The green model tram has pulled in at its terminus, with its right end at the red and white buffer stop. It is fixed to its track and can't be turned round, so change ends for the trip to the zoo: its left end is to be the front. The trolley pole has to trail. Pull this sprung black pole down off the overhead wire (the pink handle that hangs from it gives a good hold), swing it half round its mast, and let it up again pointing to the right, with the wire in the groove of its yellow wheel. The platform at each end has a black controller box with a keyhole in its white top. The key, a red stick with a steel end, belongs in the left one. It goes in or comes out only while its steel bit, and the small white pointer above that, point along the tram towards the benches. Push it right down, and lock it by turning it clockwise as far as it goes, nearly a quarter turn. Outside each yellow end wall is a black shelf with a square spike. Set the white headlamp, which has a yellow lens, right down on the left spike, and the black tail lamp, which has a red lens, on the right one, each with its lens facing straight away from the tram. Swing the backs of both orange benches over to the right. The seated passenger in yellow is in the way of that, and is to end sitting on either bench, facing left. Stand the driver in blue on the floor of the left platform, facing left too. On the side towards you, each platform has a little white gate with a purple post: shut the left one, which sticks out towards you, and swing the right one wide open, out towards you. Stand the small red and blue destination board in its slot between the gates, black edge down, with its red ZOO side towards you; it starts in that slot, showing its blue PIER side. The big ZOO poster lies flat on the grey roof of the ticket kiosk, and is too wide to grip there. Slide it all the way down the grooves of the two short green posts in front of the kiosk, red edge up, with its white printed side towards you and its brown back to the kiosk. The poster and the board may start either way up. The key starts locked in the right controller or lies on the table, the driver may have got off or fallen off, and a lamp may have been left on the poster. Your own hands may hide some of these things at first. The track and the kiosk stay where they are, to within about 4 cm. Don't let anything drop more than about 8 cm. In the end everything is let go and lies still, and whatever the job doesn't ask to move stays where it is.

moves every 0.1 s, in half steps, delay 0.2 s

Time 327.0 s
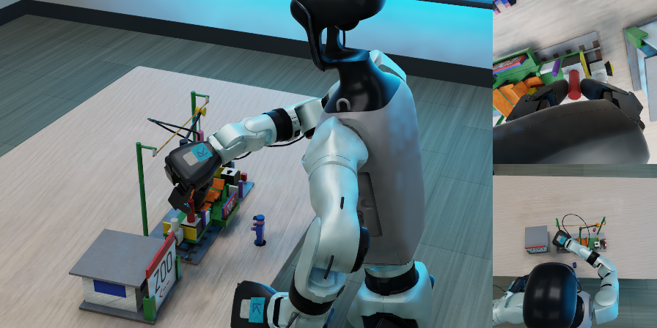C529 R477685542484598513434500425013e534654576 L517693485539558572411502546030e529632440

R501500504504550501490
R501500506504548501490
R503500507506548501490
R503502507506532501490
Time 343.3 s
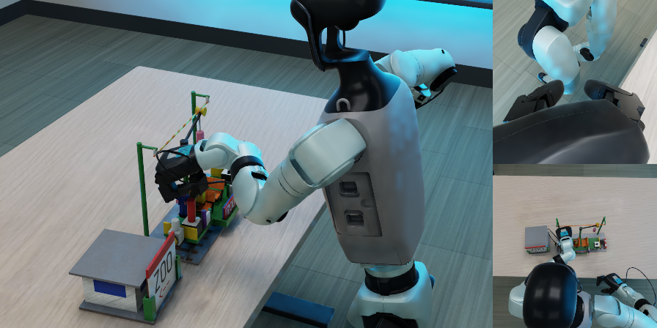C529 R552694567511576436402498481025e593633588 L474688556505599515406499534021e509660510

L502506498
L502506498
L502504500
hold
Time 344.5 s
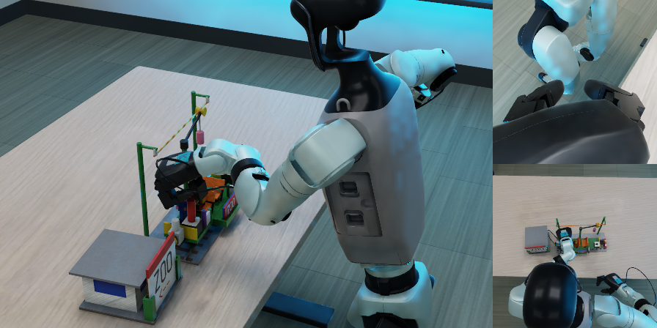C529 R552694567511576436402498481025e593633588 L474691556506599516406500534021e510661510

L500500500500500500490
L500500500
L500500498
hold
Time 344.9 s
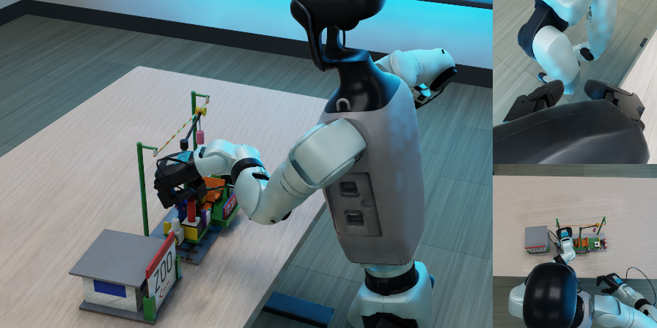C529 R552694567511576436402498481025e593633588 L473691556504599517406498534021e510661511

hold
L500500500500500500521
L500500500500500500521
L500500500500500500518
L500498500500500502512
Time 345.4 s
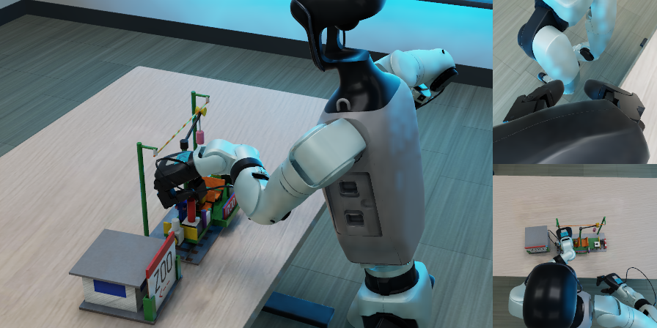C529 R552694567511576436402499481025e593633588 L473691556505599516406499534021e510661511

L500498500500500502509
L500498500500500502507
L498498500500500500506
L498498500502500500506
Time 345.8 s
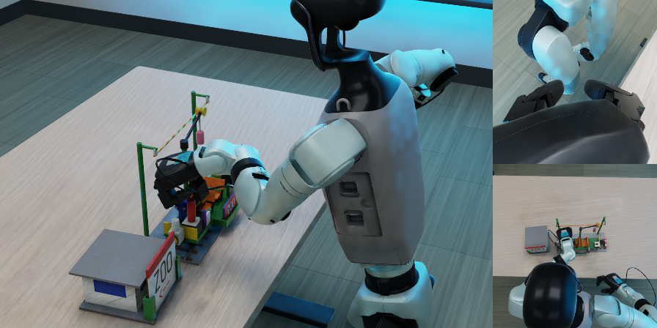C529 R552694567511576436402498481025e593633588 L474691556505599516406500535031e510661511

L498498500502500502505
L500498500502500502505
L500502500500500500505
L500500500500500500505
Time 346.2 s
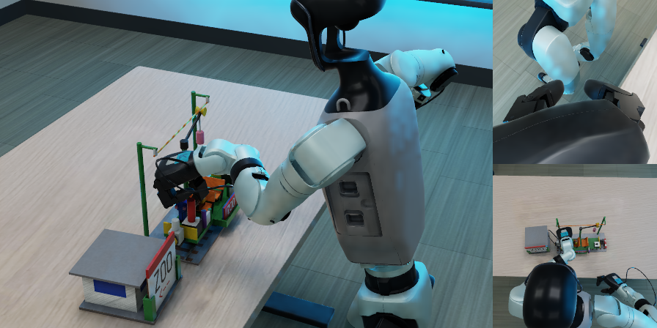C529 R552694567511576436402498481025e593633588 L473691556505598517406499535032e510661510

L500500500500500500505
L502488498504500511505
L502474498508500522505
L502460498510500531505
L502454500512500531505
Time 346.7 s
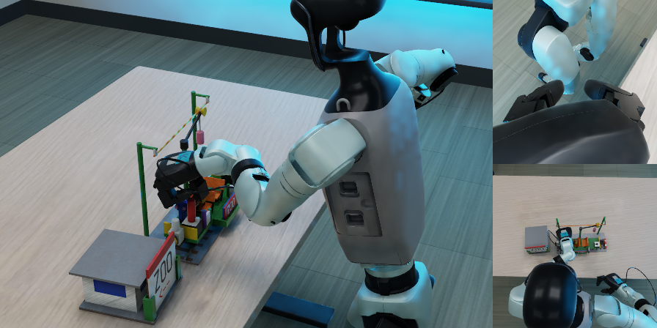C529 R552694567511576436402498481025e593633588 L474690556502598518406496535032e510661510

L508454500511498527505
L516456499512500521505
L532466494511504508505
L545474489511506498505
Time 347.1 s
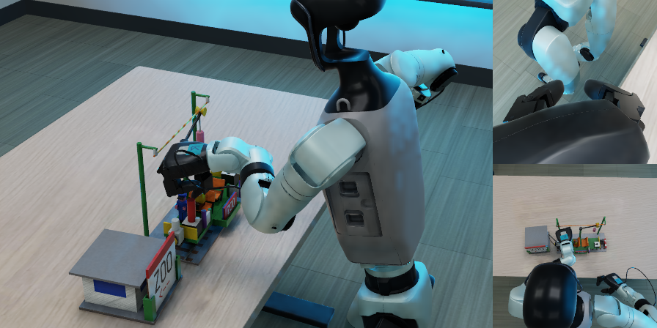C529 R552694567511576436402498481025e593633588 L474683556486596524408478534032e511664507

L554482486512528490505e507524454
L554488484513548488505e503526431
L552490484513568486505
L553488488514576482505
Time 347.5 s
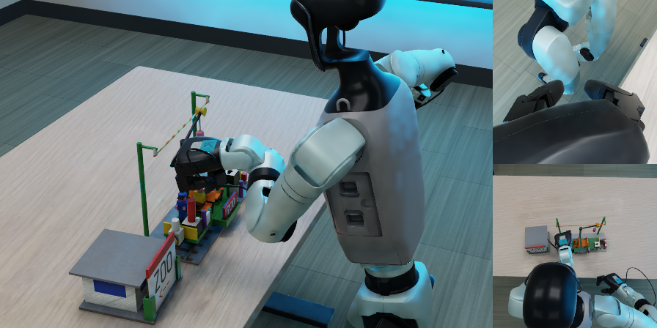C529 R552694567511576436402498481025e593633588 L482680553490595530411477540032e511666502

L557504479515572474505
L557518469517564467505
L546522464514542468505
L535518468514526472505
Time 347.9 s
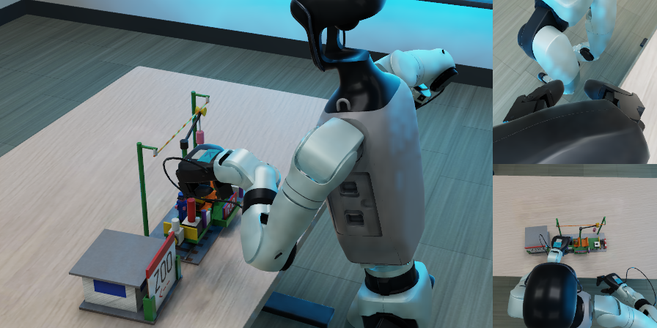C529 R552694567511576436402498481025e593633588 L490681547514593535431483571032e510668486

L524514472513512478505
L518516471510508482505
L516514473509506485505
L514512472507504485505
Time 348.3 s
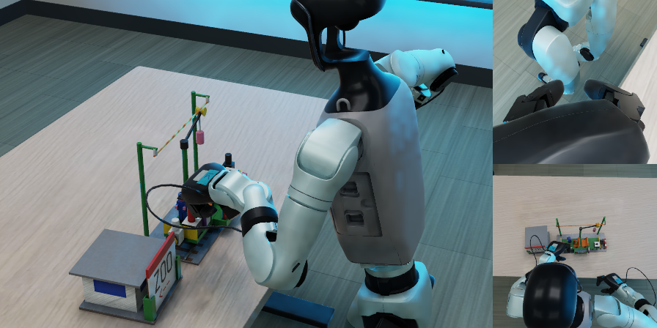C529 R552694567511576436402498481025e593633588 L496685541532588536441489580032e514668475

L514512470507502485505
L512510470509500485505
L513510468509500485505
L512508470509500485505
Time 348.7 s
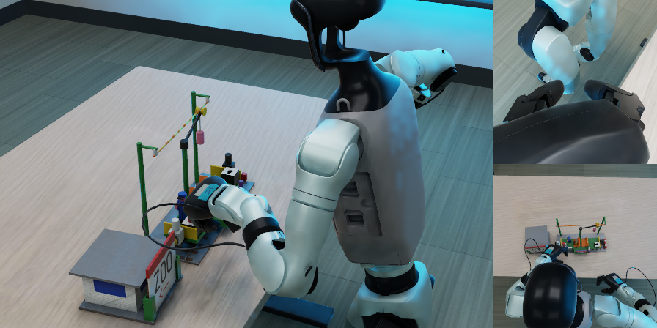C529 R552694567511576436402498481025e593633588 L499688536541583538442491581032e518667469

L513510464509498485505
L514514460509496484505
L523518437513490478505
L529520418517486475505
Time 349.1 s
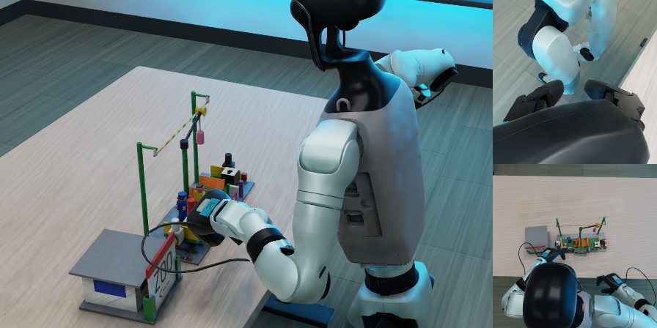C529 R552694567511576436402498481025e593633588 L501690531546579541441492580032e521666464

L536518393520476473505
L536510383522470474505
L535500374519462477505e565416438
L531492374516458483505e556414452
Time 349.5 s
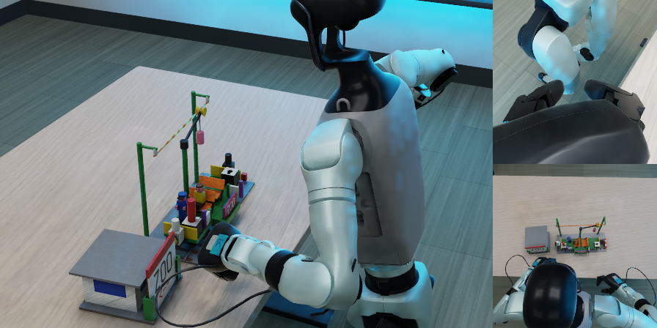C529 R552694567511576436402498481025e593633588 L507695517553569549434497575032e531660454

L530484371511454488505
L532482370506450491505
L515484413503466496505
L498488457502482502505
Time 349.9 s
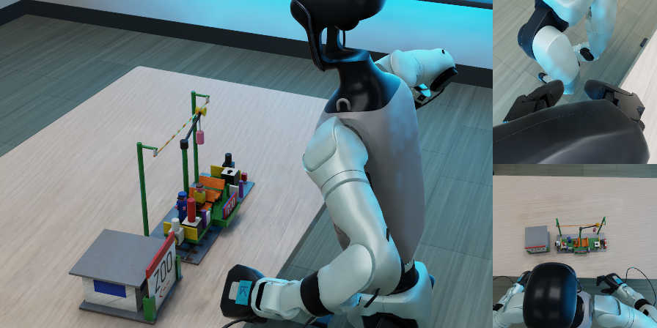C529 R552694567511576436402498481025e593633588 L516695493546558567417502556032e543645444

L493494486502492502505
L496498487498494498505
L498498487498494498505
L498498487498494498505
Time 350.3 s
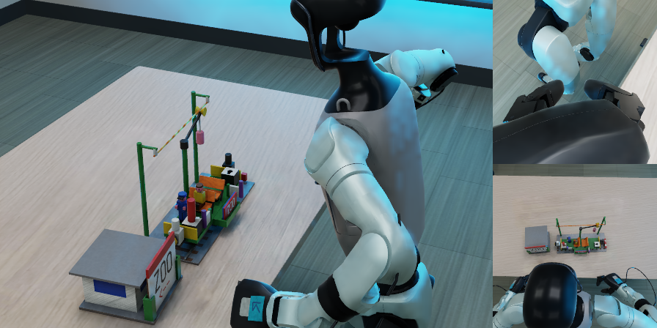C529 R552694567511576436402498481025e593633588 L517693487540557572412500548032e547640443

L500500490498496498505
L501500494498498498505
L500500498500500498505
L500500498500500500505
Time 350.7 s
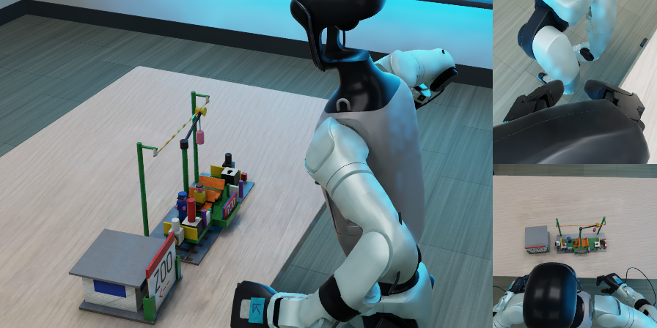C529 R552694567511576436402498481025e593633588 L517693485539557572411501546032e547640443

L500500500500500500505
L500500500500500500505
L500500500500500500505
hold
